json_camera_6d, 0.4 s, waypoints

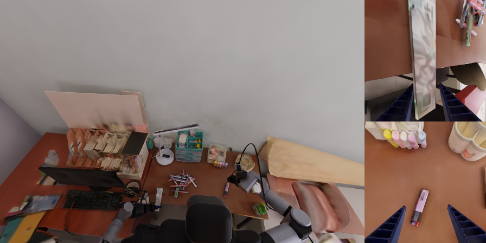R 392 442 1164, -1 26 97, 100 7 -1, 69. L -180 658 1178, 69 20 70, 70 -46 -55, 43. Camera 1300, 1 -68 -73
{"right": {"position": [0.392, 0.442, 1.164], "rotation": [0.072, -0.962, 0.262, 0.997, 0.072, -0.007], "gripper": 0.069}, "left": {"position": [-0.180, 0.658, 1.178], "rotation": [-0.206, -0.866, 0.456, 0.698, -0.457, -0.552], "gripper": 0.043}}

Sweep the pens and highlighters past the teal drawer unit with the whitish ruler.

{"right": {"position": [0.392, 0.442, 1.164], "rotation": [0.072, -0.962, 0.262, 0.997, 0.072, -0.008], "gripper": 0.070}, "left": {"position": [-0.179, 0.657, 1.180], "rotation": [-0.255, -0.829, 0.498, 0.561, -0.546, -0.622], "gripper": 0.030}}
